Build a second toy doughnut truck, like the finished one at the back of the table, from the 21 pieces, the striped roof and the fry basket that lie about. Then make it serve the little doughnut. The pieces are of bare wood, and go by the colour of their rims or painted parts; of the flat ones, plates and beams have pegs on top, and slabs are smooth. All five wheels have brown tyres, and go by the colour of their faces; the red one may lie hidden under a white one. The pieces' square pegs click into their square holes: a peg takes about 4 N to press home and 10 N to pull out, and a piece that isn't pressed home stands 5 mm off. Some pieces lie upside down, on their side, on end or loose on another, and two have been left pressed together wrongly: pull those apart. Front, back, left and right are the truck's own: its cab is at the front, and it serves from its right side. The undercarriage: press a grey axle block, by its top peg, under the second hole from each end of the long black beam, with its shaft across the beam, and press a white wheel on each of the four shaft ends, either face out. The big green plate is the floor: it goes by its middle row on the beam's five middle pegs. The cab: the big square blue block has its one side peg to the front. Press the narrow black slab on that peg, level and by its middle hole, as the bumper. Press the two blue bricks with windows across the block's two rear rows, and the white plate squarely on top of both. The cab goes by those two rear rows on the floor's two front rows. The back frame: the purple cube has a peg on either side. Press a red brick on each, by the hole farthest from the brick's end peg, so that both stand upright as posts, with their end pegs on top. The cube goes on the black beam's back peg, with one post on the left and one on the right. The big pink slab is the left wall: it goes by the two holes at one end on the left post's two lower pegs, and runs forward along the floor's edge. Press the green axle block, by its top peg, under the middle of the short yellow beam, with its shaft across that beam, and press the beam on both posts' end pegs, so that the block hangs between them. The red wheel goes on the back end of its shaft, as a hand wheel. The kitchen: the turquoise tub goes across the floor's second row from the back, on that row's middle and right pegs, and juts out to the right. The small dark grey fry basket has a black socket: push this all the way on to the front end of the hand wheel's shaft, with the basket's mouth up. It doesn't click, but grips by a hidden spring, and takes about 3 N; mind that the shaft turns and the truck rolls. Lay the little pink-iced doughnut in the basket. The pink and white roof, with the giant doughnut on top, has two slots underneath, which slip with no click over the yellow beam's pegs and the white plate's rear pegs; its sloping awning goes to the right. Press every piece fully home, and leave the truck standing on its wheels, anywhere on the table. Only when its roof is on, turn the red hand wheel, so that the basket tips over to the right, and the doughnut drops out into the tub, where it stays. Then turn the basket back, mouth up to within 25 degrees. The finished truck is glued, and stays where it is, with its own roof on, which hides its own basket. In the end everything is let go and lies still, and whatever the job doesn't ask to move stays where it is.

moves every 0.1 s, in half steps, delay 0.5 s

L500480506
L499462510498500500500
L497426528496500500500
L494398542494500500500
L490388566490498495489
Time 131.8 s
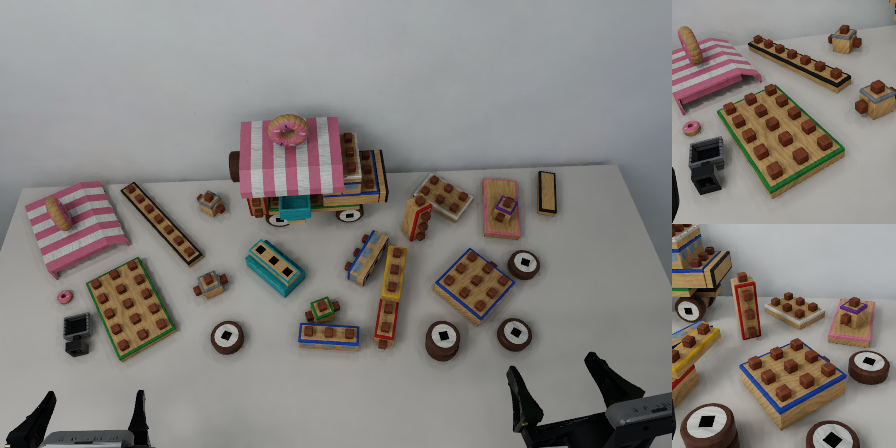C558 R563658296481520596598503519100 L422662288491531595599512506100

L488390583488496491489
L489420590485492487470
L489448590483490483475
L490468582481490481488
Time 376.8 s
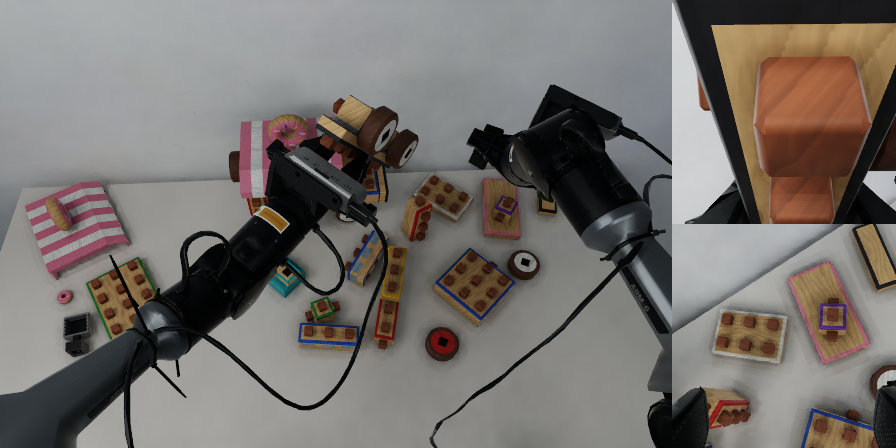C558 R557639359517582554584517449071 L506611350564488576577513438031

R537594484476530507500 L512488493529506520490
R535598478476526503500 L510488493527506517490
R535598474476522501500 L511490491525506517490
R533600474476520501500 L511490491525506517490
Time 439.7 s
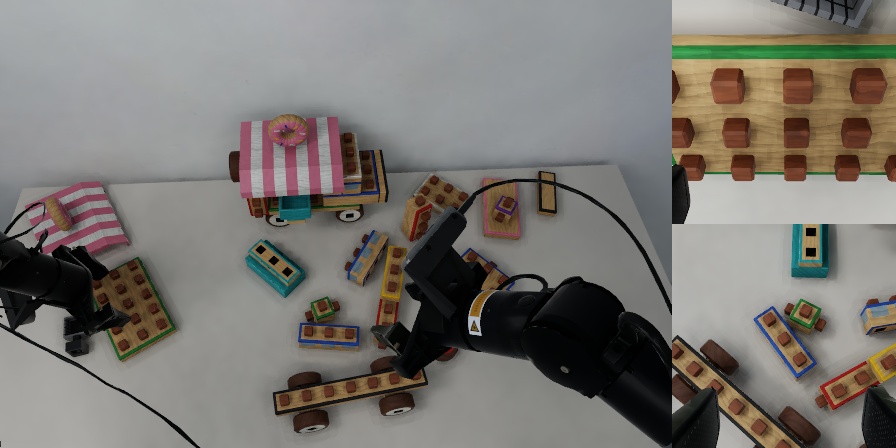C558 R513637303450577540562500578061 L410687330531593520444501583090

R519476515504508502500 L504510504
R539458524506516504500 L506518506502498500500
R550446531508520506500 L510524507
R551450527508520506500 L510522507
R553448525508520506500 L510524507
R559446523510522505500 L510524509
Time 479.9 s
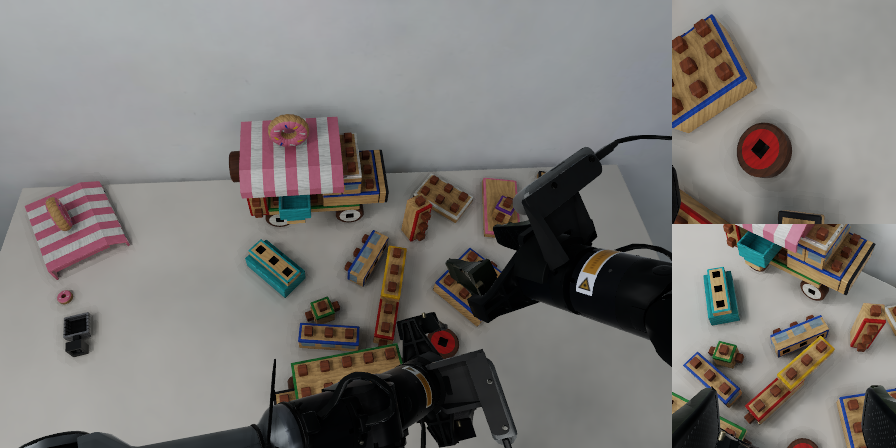C558 R533616312457567560580498560061 L540668297556573540532525409099

L520526581491476487500
L515514557495484490500
L511516555495484490500
L509522563493482490500
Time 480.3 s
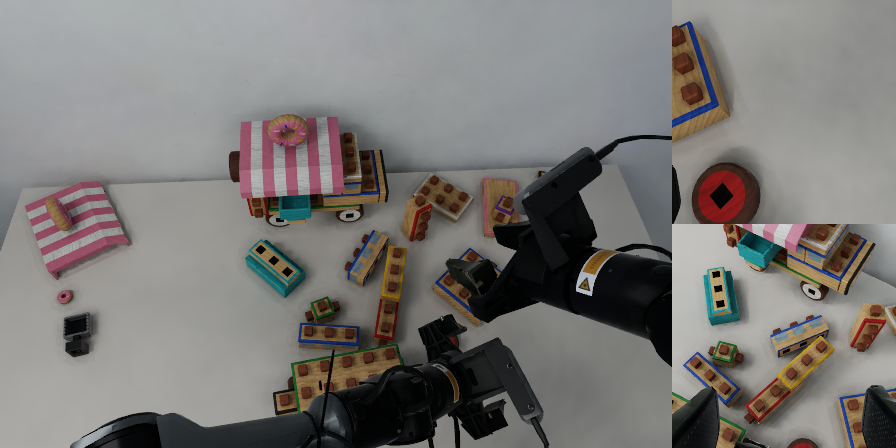C558 R533616312457567560580498560061 L548675303557572540543516411099

L508530573491478487500
L505520556495484490500
L501520552495484490500
L501518552495484490500
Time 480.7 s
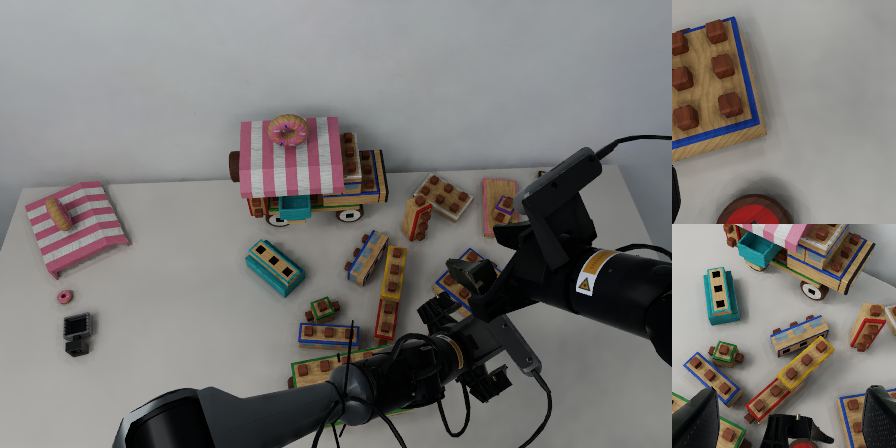C558 R533616312457567560580498560061 L550680314555571544553511416099

L505518550495486490500
L501516548497488490500
L500508532498492492500
L505506524498494492500
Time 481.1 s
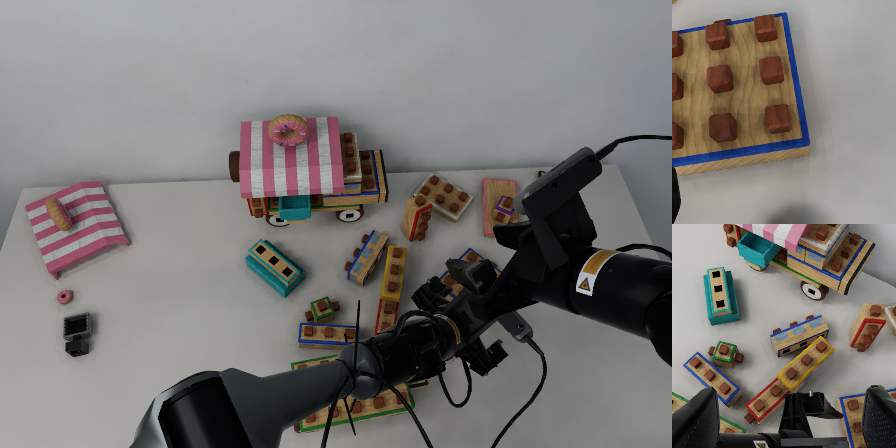C558 R533616312457567560580498560061 L549685324552572547563506422099

L509504521498496494500
L511504519500496494500
L507504518500496494500
L503506516500496496500
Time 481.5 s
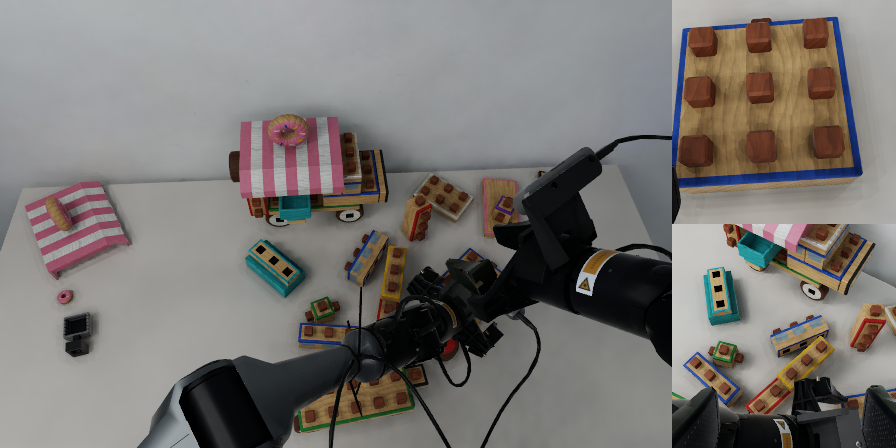C558 R533616312457567560580498560061 L549690332550572549569502428099

L505506516
L509504517
L507506512
L506506508
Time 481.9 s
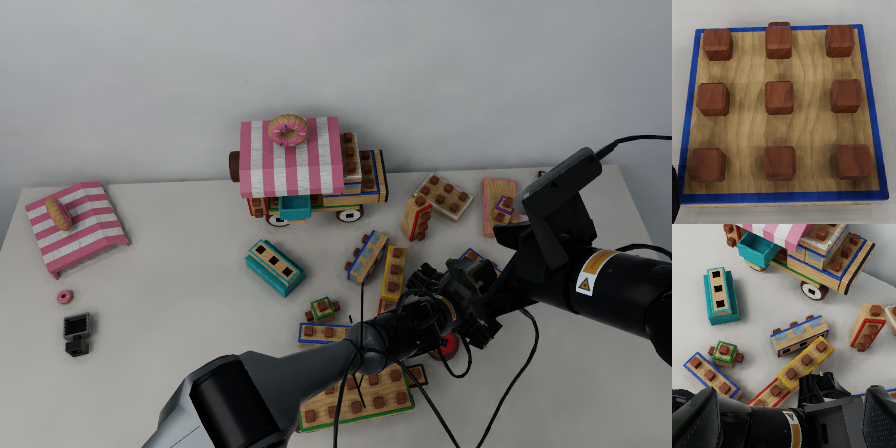C558 R533616312457567560580498560061 L550691334550571550571500430099

L502504502
hold
L500496502
L500496502
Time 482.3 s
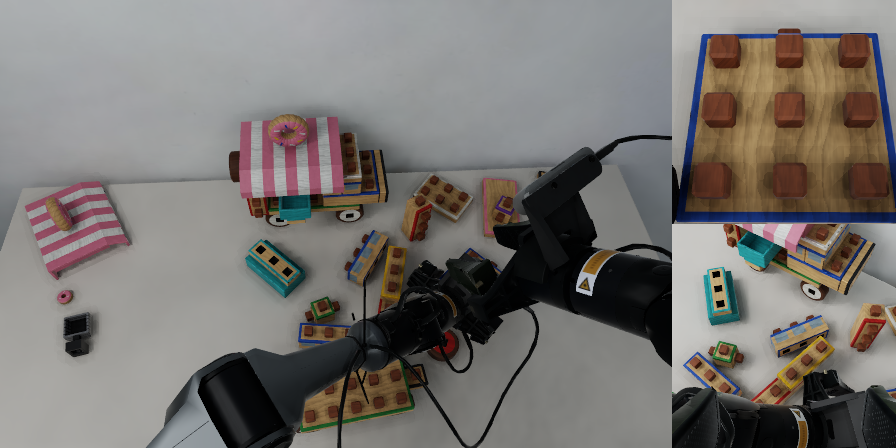C558 R533616312457567560580498560061 L551692336550570551572499430099

L502496502
L500496502
L500496502
L500496502
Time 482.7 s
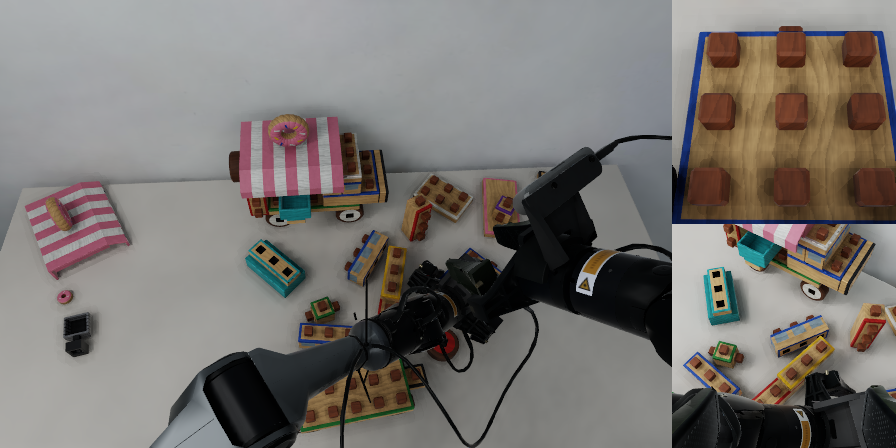C558 R533616312457567560580498560061 L551693336550571551572500430099

L500496502
L500496502
L500496502
L500496502
hold
L502496500
L502496500
L502496500
L502496500
L502496500
L502496500
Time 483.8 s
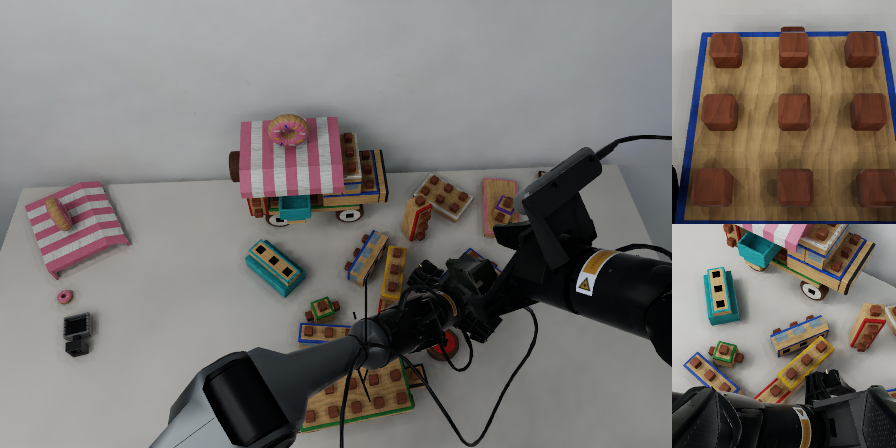C558 R533616312457567560580498560061 L551693337549571551572500430099

L502496500
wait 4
L498494496
L494490492
L485480483
L479472477
L487474481506492504500
L499480488512484509500
L506496494510486509500
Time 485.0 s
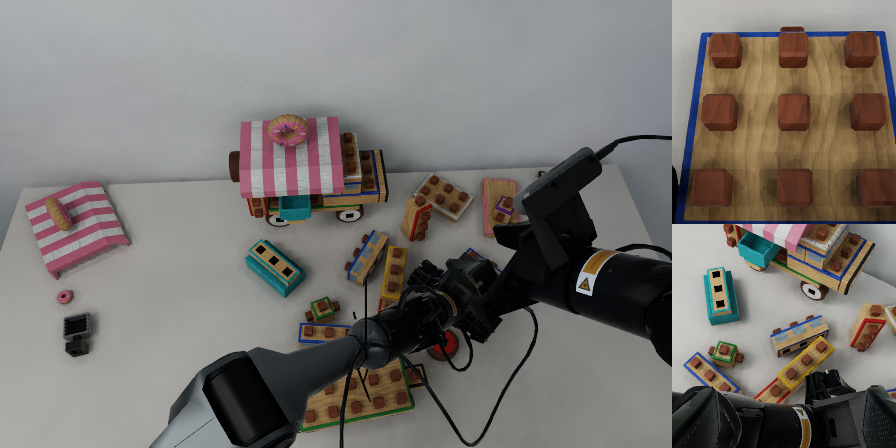C558 R533616312457567560580498560061 L551693336550571550571500430099

L508504498506492506500
L504514506
L498522508
L495524510496500502500
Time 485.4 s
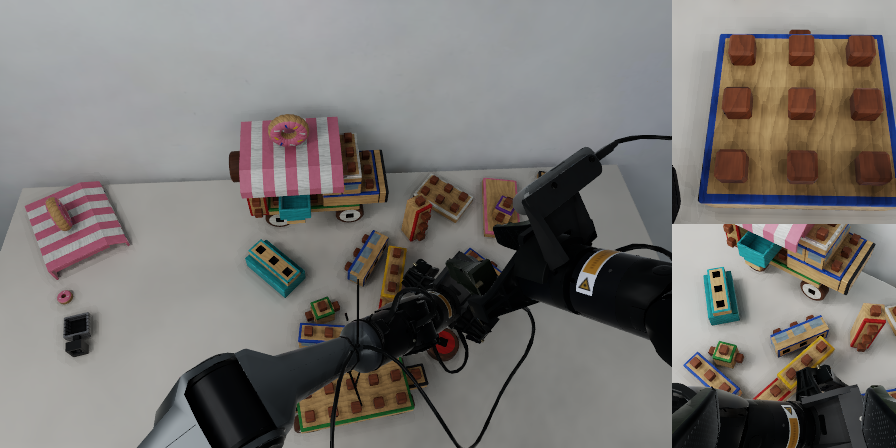C558 R533616312457567560580498560061 L548689335547570554574502433099

L497524510494506500500
L501522512492508498500
L507520512492508496500
L512520509494506496500
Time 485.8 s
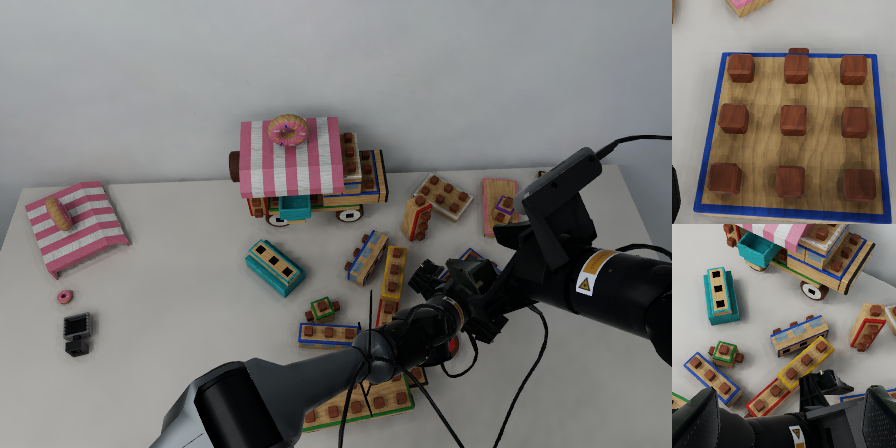C558 R533616312457567560580498560061 L550688335546568557575505434099

L512520507
L512522507
L512522509
L512522509
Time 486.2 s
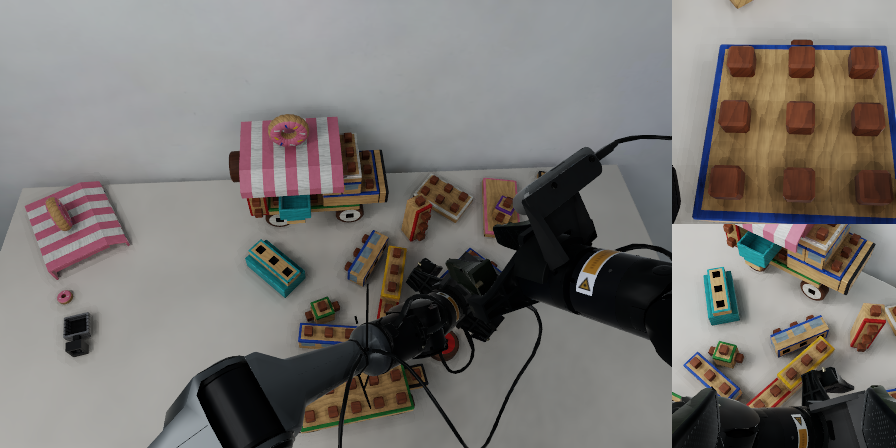C558 R533616312457567560580498560061 L550690337548570553574501432099

L512520509498502500500
L506516504
L504518504
L506518506
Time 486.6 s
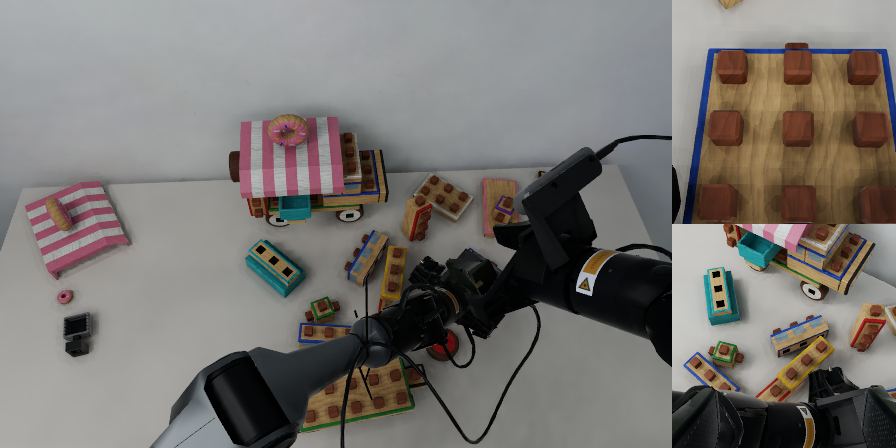C558 R533616312457567560580498560061 L552692338550569552572499431099

L508520506
L506520506
L502518504498500502500
L500518504
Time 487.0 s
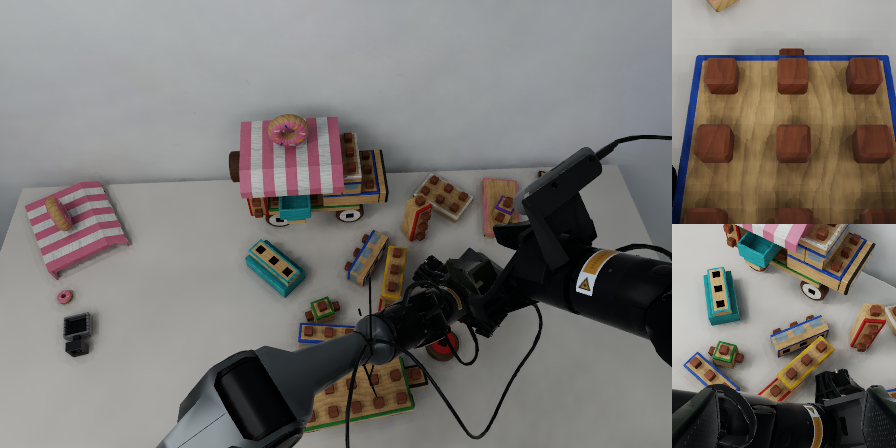C558 R533616312457567560580498560061 L554694339551569551572499430099

L498516502
L498514500
L496512500
L496510500
